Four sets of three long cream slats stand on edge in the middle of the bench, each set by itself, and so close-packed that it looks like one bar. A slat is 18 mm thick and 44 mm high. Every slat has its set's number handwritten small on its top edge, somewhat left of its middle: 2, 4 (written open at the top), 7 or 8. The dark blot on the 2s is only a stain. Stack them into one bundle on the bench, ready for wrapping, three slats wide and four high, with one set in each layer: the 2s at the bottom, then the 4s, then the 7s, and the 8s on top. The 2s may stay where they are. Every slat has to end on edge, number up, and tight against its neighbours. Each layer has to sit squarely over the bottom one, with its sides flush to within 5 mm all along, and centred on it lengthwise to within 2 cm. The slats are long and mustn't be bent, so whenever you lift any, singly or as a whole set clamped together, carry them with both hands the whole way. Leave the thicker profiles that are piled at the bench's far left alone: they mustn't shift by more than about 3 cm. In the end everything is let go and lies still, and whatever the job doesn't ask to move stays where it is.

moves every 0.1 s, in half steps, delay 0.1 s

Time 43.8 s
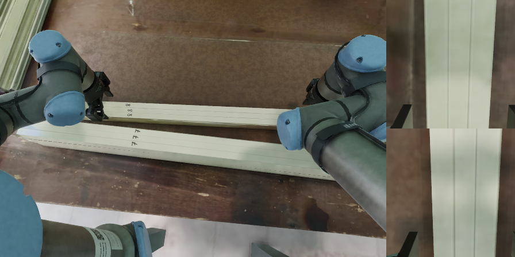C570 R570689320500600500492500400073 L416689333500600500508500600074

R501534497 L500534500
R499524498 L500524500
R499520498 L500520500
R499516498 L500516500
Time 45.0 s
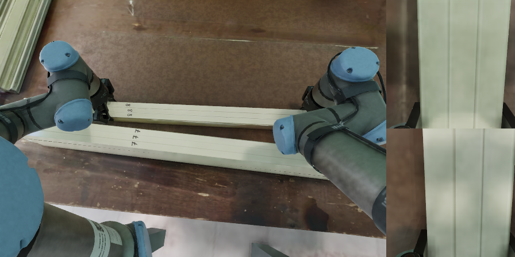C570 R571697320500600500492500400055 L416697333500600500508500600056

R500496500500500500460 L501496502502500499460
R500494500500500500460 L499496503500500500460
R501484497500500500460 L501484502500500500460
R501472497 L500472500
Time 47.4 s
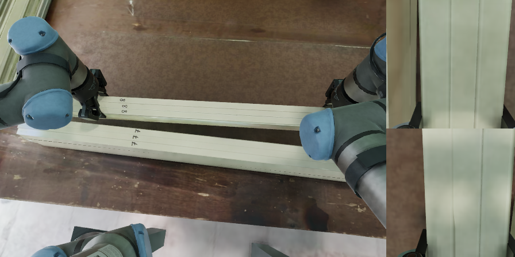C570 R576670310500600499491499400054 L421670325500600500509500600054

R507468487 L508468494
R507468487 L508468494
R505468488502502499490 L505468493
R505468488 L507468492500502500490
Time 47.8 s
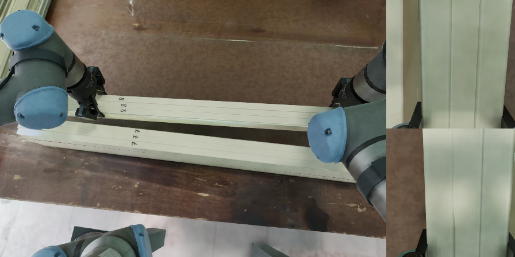C570 R577665308500600500490500400054 L423665323500600500509500600054

R506470490 L506470494
R505478493 L505480497
R503486496 L504488498
R502494499 L502494499
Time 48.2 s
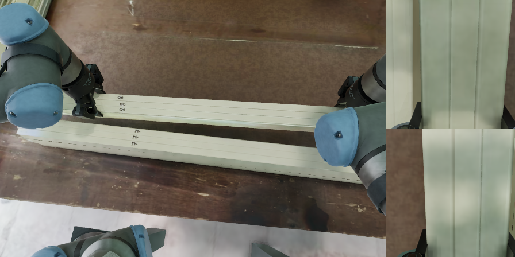C570 R578660306501600500490500401054 L424660322500600500510500599054

R500496500 L500496500
hold
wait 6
R506498490 L505500493
R512498480 L512500484
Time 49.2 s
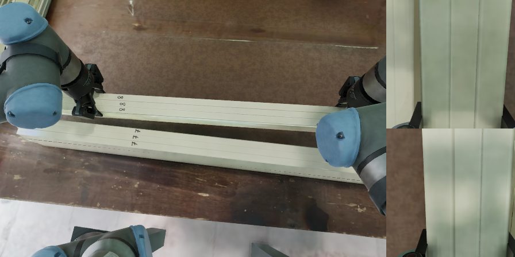C570 R578660306500600500490500401054 L424660322500600500510500599054

R516500471 L516500475
R515502469498502501490 L516502475
R515502469 L516502475500502500490
R517502468 L517502477
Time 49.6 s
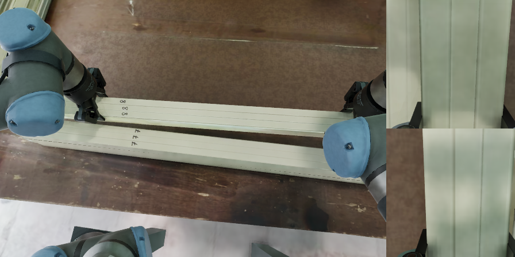C570 R581659301500600501489501401054 L426660318500600500510500599054

R517504468 L518500474
R516504471 L516502478
R515502469 L516502478
R515502469500502500490 L516502478
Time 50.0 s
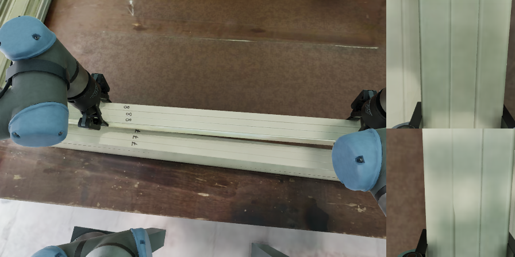C570 R583659296500600500489500401054 L429659314500600500511500599054

R517502468 L518502474500502500490
R515502469 L516502475
R516502471 L516502475
R514502472 L516502478
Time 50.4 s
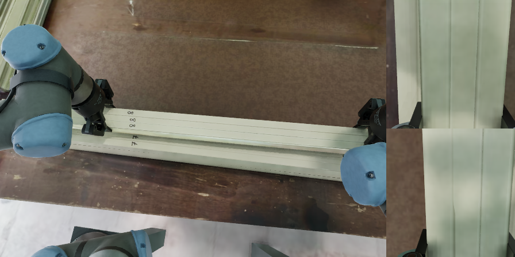C570 R586659291500600501488501401054 L432659310500600500512500599054

R514502475498502501490 L515502481
R511502478 L513502482
R509504479 L511502483
R508504485 L508502489
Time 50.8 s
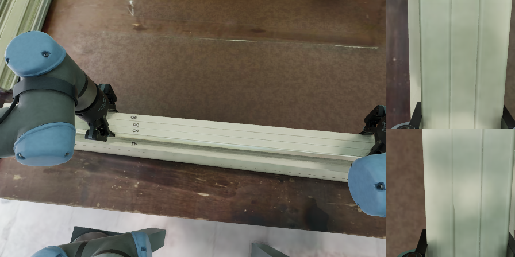C570 R588659287500600501487501401054 L434659307500600500512500599054

R508502485 L509502491
R506502486 L508502489500502500490
R507504483 L509504486
R506504486 L508504489
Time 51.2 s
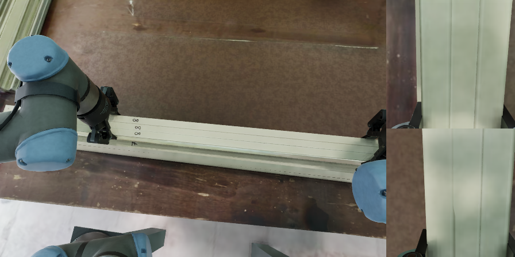C570 R589659285499600501487501401054 L436659305500600501513499599054

R505504488 L507504492
R504504491 L505504493
R504506491 L505506493
R504508491 L505506493
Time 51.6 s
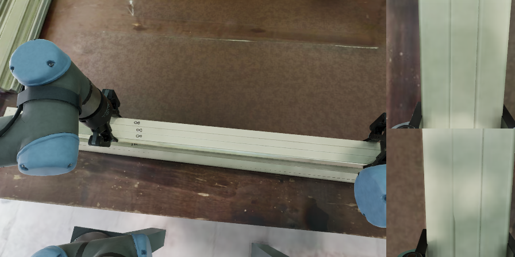C570 R590660283500600501487500401054 L437660304500600501513499599054

R504508491 L504506495
R502506492 L504506495
R503506494 L504506495
R503506494499502498490 L504506495
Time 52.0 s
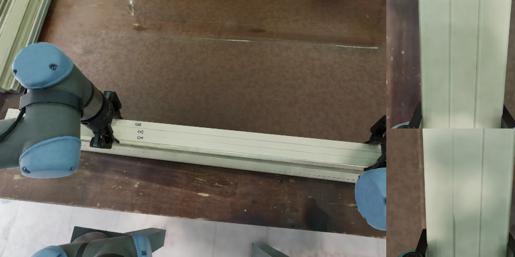C570 R591661282500600500487500401054 L437661303500600500513500599054

R503506494 L503506496
R502504495 L503504496
R500506496 L501504497
R501506497 L501506497
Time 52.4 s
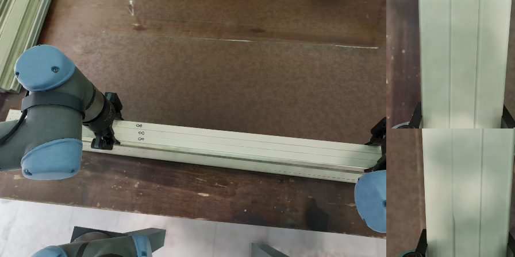C570 R591661281500600500486500401054 L438661302500600501513499599054

R501508497 L502508499
R501508497 L502508499
R501510497 L502508499
R501508497 L501508497
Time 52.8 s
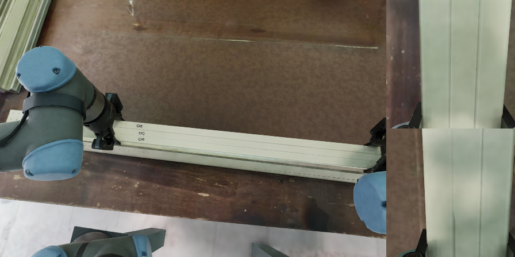C570 R591662281500600501486501401054 L438662302500600501513499599054

R501508497 L503508496
R501508497 L503508496
R501508497 L502506499
R501506497 L502504499
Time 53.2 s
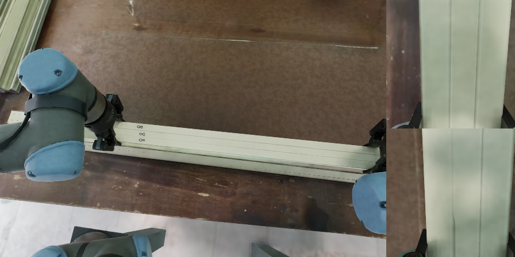C570 R591663281500600501486501401054 L438663302500600501513499599054

R501504497
hold
hold
R501502497498500501520 L502502499499500498520
R499502498500500500520 L500502500499500498520
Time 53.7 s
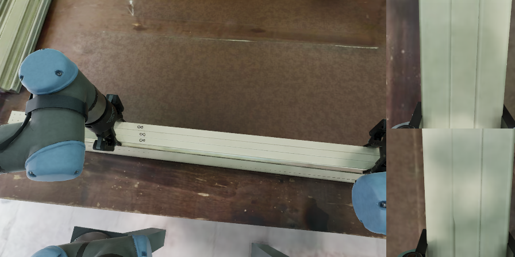C570 R592663281500600500486500401054 L438663302500600501513499599054

R499500498500500500520 L500502500500500500520
R498500501500500500514 L499500498498500501515
R500488500 L499488498
R500476500 L499476498
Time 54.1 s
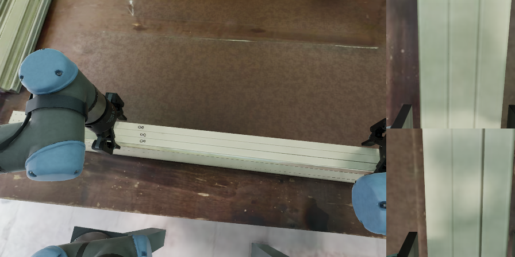C570 R591663281500600500486500401074 L438663302500600500513500599074

R500466500 L500468500
R500466500 L500468500
R500466500 L500468500
R500466500 L500468500
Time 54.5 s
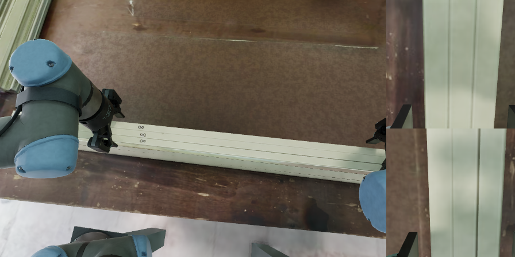C570 R592658281500600500486500401074 L438658302500600500513500599074

R500466500 L499468498
R500472500 L499474498
R500472500 L500474500
R500470500 L500472500
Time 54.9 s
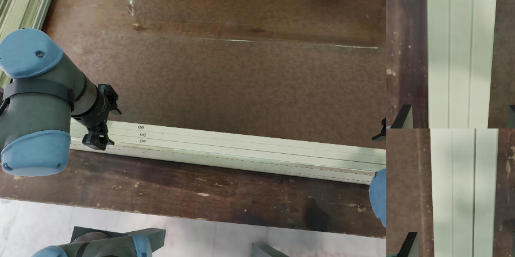C570 R592652281500600500486500401074 L438652302500600500513500599074

R500466500 L500468500
R500468500 L499470498
R500480500 L499482498
R500492500 L499492498
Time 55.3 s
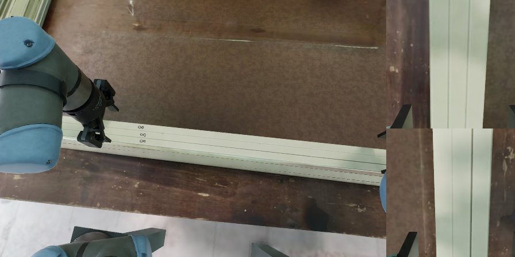C570 R592647281500600500486500401074 L438647302500600500513500599074

hold
hold
hold
hold
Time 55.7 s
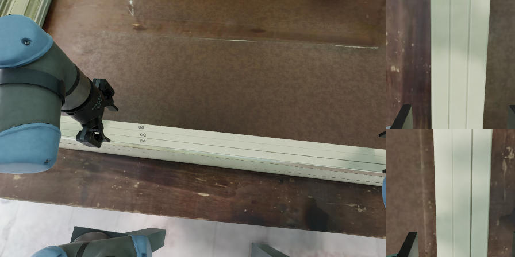C570 R592646281500600500486500401074 L438646302500600500513500599074

hold
hold
hold
hold
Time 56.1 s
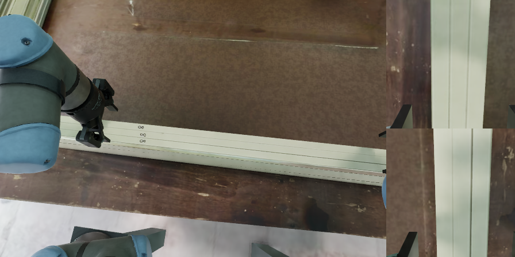C570 R592646281500600500486500401074 L438646302500600500513500599074

hold
hold
hold
hold
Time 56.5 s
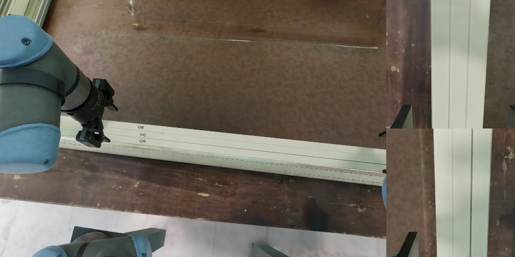C570 R592646281500600500486500401074 L438646302500600500513500599074

done
